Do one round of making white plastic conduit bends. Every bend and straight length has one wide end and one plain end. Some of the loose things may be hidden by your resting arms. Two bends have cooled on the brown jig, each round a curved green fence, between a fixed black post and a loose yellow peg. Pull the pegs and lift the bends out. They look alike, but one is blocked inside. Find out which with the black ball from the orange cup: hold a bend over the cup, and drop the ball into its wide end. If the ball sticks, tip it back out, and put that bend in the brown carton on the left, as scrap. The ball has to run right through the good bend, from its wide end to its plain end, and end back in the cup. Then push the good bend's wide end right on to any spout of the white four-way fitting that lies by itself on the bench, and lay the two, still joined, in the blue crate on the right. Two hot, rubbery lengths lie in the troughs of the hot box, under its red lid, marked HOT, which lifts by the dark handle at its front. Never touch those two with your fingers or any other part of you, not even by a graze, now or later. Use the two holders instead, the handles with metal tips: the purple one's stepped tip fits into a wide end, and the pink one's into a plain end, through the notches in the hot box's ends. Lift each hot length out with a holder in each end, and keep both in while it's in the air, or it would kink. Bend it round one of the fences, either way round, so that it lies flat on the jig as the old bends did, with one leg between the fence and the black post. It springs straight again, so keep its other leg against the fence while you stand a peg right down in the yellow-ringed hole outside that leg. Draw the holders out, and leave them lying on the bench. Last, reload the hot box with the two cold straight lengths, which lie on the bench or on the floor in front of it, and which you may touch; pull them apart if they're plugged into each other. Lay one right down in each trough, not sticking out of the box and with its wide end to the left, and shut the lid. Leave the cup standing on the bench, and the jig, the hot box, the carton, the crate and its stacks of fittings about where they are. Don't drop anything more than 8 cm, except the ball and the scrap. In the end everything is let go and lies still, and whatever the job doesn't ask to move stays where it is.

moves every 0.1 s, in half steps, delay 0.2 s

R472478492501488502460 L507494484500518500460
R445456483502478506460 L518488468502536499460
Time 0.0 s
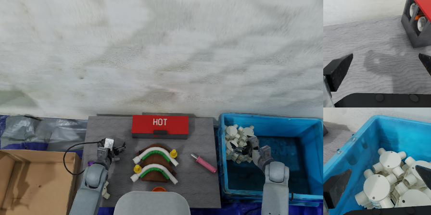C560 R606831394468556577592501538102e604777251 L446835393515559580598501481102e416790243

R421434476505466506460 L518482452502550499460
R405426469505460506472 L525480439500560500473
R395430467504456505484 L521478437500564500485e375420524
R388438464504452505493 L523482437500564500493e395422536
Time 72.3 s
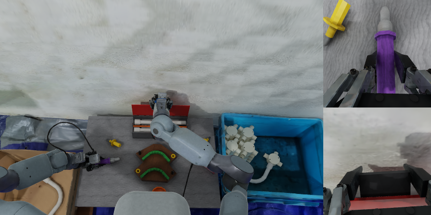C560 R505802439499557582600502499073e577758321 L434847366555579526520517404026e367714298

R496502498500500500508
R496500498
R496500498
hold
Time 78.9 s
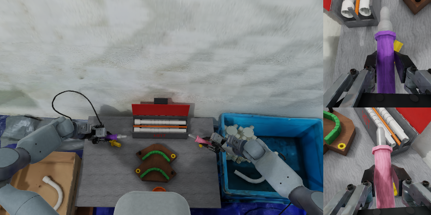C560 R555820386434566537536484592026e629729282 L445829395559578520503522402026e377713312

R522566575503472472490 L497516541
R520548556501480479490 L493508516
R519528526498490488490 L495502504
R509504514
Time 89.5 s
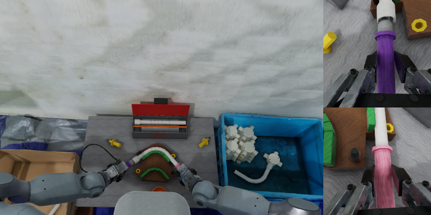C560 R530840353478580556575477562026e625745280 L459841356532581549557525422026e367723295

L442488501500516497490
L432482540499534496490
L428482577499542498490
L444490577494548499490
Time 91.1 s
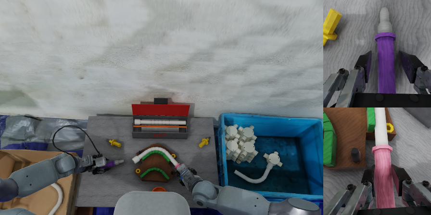C560 R530840353478580555575477562026e625745280 L440846362551582528524517404045e364718290

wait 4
L487476493
L470450486
L483430511498514517500
L508422535498528533500
L537418568502538537500
L538434569499542542500
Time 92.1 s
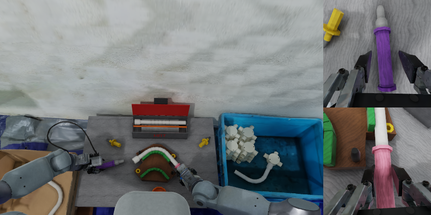C560 R530840353478580555575477562026e625745280 L436838361545587522515517402045e363714288

L538456575498544545500
L532472577498542545500e589478621
L526496569498540545500e602488616
L528508570499538542500
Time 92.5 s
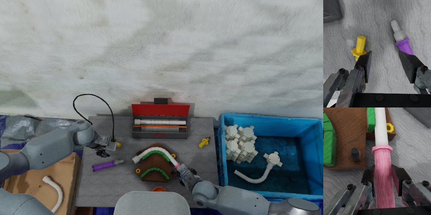C560 R530840353478580555575477562026e625745280 L445827374520598509478513403045e375708309

L517514553498530535500
L508514542499520527500
L498510523499508514500
L496504508
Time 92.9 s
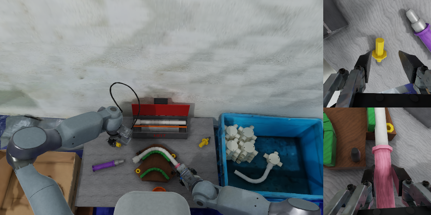C560 R530840353478580555575477562026e625745280 L451828385495600505451502413045e395706328

L490504500
L493504498
L493504498
L495504497
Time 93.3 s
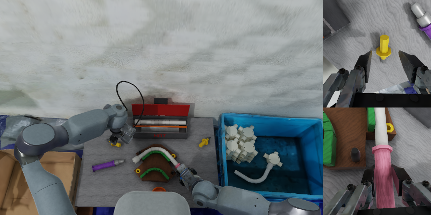C560 R530840353478580555575477562026e625745280 L451828387491599506449500414045e400706331

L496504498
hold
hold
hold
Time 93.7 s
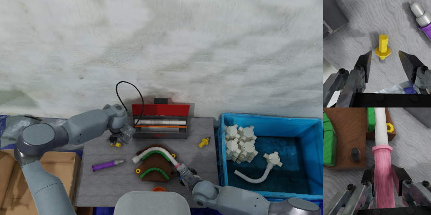C560 R530840353478580555575477562026e625745280 L451829387491599505449500414045e400706331

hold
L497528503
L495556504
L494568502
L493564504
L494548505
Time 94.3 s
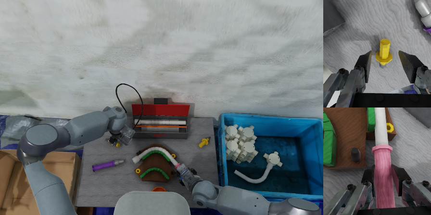C560 R530840353478580555575477562026e625745280 L450836387491599505450500414045e401710332

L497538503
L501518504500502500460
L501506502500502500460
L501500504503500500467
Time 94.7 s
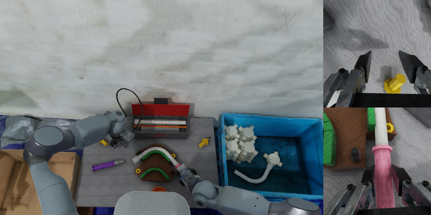C560 R530840353478580555575477562026e625745280 L449845388491599505450499414039e403715333

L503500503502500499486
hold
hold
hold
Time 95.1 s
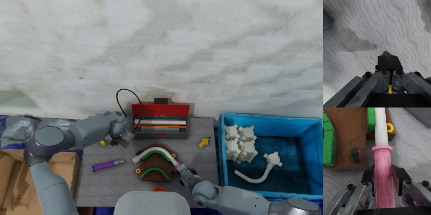C560 R530840353478580555575477562026e625745280 L449845388491599505449500414000e403716333

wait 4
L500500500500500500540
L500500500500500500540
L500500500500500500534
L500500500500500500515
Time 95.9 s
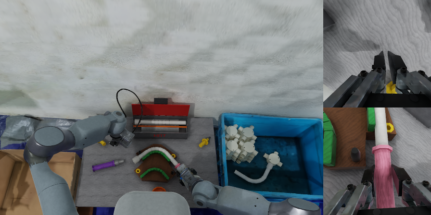C560 R530840353478580555575477562026e625745280 L449845388491599505449500414018e403716333

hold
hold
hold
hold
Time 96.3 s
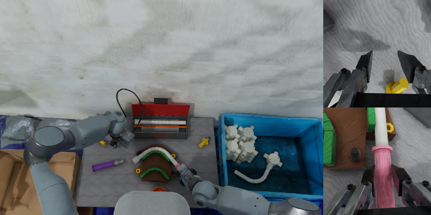C560 R530840353478580555575477562026e625745280 L449845388491599505449500414042e403715333

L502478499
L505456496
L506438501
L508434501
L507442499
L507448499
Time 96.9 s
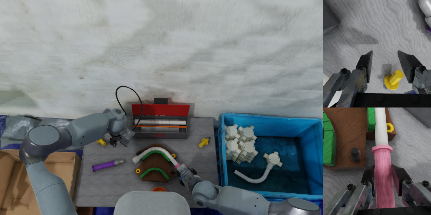C560 R530840353478580555575477562026e625745280 L449837387491600505449500414042e401711332

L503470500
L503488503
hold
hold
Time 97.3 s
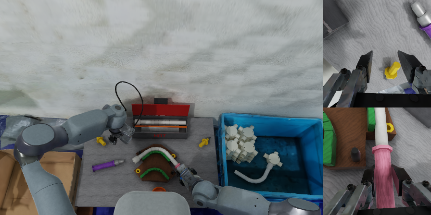C560 R530840353478580555575477562026e625745280 L451829387492600505449500414042e399706331

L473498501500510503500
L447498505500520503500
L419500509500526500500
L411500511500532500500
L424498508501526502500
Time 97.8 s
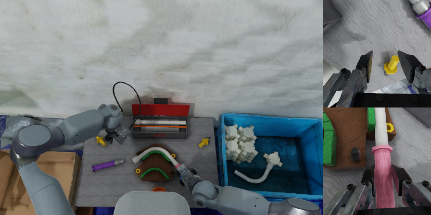C560 R530840353478580555575477562026e625745280 L444829388492599506440500420042e396705329

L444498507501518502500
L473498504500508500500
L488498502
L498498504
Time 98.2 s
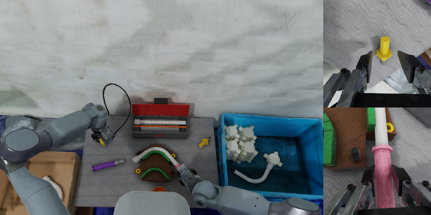C560 R530840353478580555575477562026e625745280 L431829389493599507428500431042e390703324

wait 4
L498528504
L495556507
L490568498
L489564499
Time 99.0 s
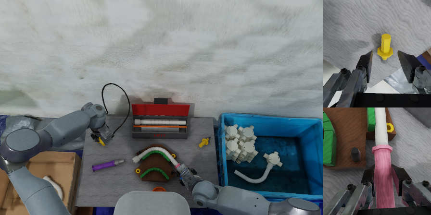C560 R530840353478580555575477562026e625745280 L431832390494599508428501431042e391704325

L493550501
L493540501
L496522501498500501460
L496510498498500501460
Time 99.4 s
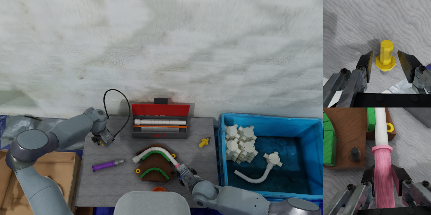C560 R530840353478580555575477562026e625745280 L430843391493599508428500431042e393710327

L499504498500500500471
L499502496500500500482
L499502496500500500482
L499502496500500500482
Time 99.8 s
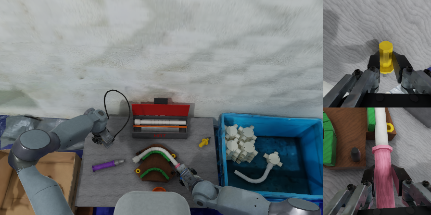C560 R530840353478580555575477562026e625745280 L429845391493599508428500431019e394711327

L499502496
L499502496
L499502496
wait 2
L503472497
L506442498499498498490
L542418504499488486490
L577412502499478473490
L597414496497474464490
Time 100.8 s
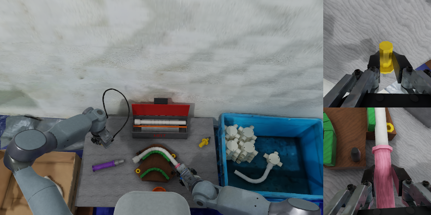C560 R530840353478580555575477562026e625745280 L431839388495600505429500429019e392709326

L602418492495472463490
L605424492495472463490
L609428491494472461490e470520473
L610436490494470458490e470532473
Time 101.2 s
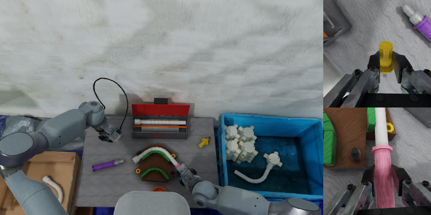C560 R530840353478580555575477562026e625745280 L449823385519598501447511416019e386706321

L615444483493468457490
L617454482493466457490
L621460481492466455490
L620476477492468455490
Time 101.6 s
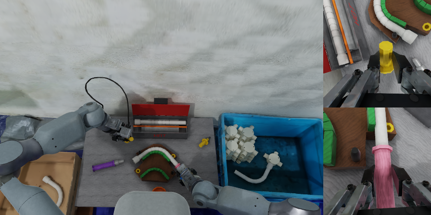C560 R530840353478580555575477562026e625745280 L472811383547588504473519405019e381711316

L623486477492468455490e494574479
L621500474489466455490e500588482
L622506473489466452490
L622514473491468454490
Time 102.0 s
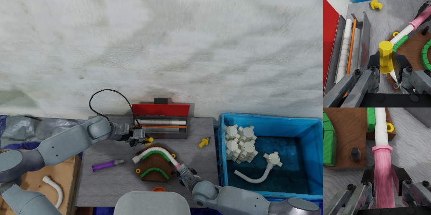C560 R530840353478580555575477562026e625745280 L497806379571569515505516401019e379723312

L621520471489468455490
L586534479492476468490
L551548484495486481490e532572489
L518552503499492493490e524552491
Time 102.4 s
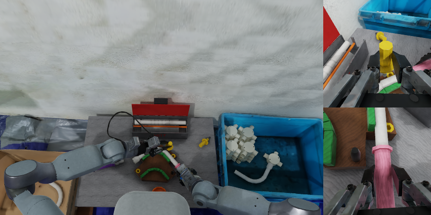C560 R530840353478580555575477562026e625745280 L520810374584545529531504405019e383740310

L504552507
L497526513
L499508508
L501498507
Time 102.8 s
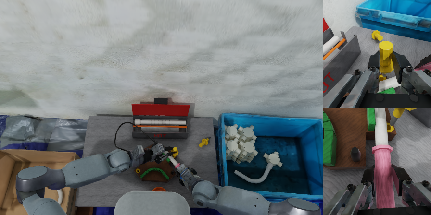C560 R530840353478580555575477562026e625745280 L525820372585541533536500407019e388750308

L501498507
L501498507
L502496506
L501496504
L501498504
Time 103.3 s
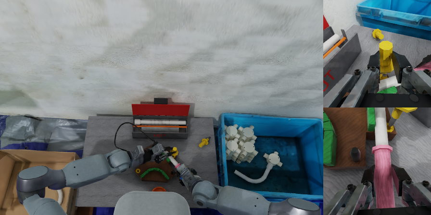C560 R530840353478580555575477562026e625745280 L525820373585541533536500407019e388750309

L501498504
L500498503
L500498503
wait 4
L497502500
L494506499
L494508499
L496512498
L498512494
L499512493
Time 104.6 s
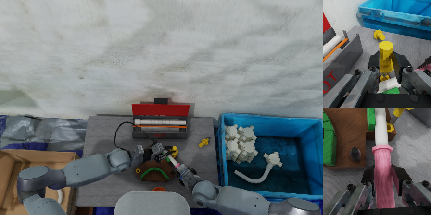C560 R530840353478580555575477562026e625745280 L524820374585540533536501407019e388750309

L499512493
L501516494
L501518494
L501520492
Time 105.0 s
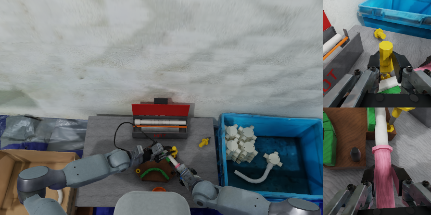C560 R530840353478580555575477562026e625745280 L524821374585540534536501407019e388751308

L499514493
L501510492
L499510493
L499510493
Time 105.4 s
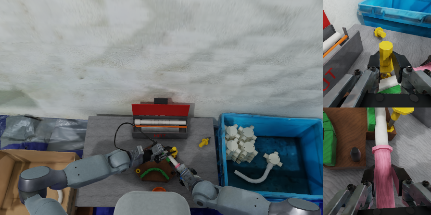C560 R530840353478580555575477562026e625745280 L524823374585540534536501407019e389751309

L498510491
L498510491
L499510493
L499508493
L499508493
L499508493
L499508493
L499508493
L498508494
L498508494
L499508493
L501508494
L499508496
L498494494
L498480494
L500478500
L502480506
L504484507
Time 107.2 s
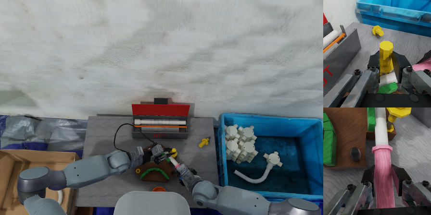C560 R530840353478580555575477562026e625745280 L524823372585541533536500407019e388751308

L502484509
L502484509
L502484509
L502488509
L499494506
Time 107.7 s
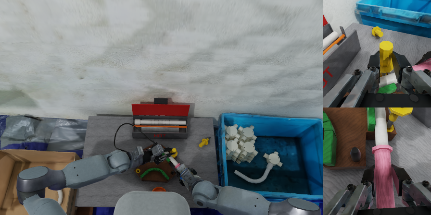C560 R530840353478580555575477562026e625745280 L524822372585541533536500407019e388750308

L500496503
hold
hold
hold
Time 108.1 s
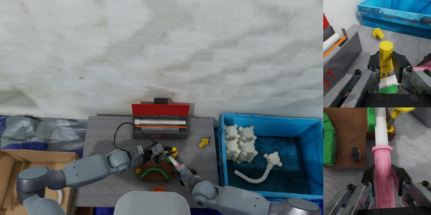C560 R530840353478580555575477562026e625745280 L524821373585541533536501407019e388750308

hold
L500500500
L499502498
L499506498
L499508498
L499512498
L497512497
L499514496
L499518496
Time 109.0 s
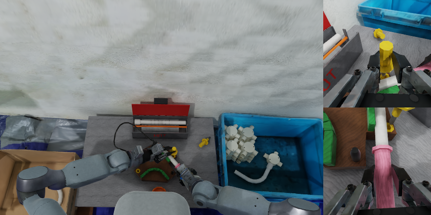C560 R530840353478580555575477562026e625745280 L524821374585540533536501407019e388750308

L501520494
L501520494
L501516494
L501512494
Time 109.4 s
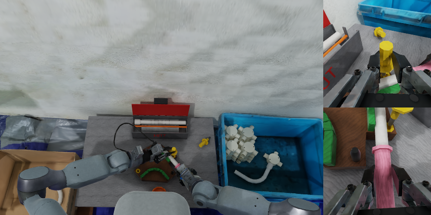C560 R530840353478580555575477562026e625745280 L524823374585540534536501407019e388751308

L499512493
L499512493
L499512493
L499512493
L498510494
L498510494
L498510494
L498510494
L498510494
L498510494
L498510494
L498510494
L498510494
L498496494
L498482494
L497484497
